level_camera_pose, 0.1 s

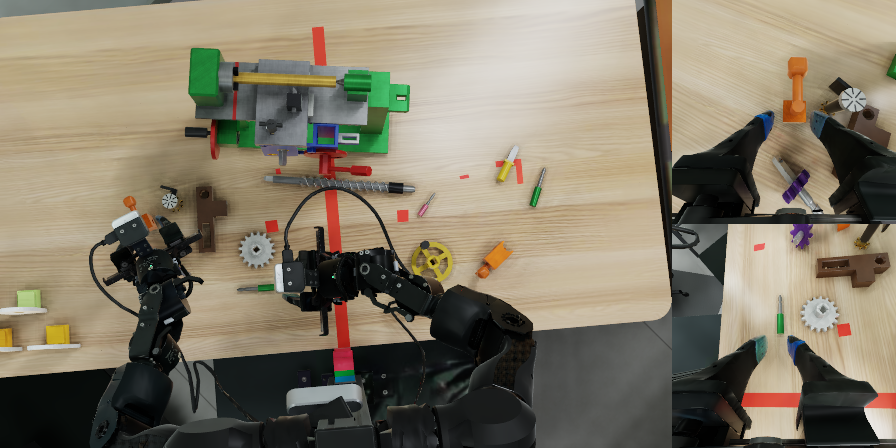R -81 1428 19, -69 72 -10, -6 8 99, 24. L -311 1440 113, -32 72 62, 89 0 46, 46. Camera 1470, 0 100 8, 100 0 0
R480857255431572490494508599024 L422860278468572562589500546046

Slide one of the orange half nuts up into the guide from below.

R480857255431572490494508599025 L422861279468571563589500545047
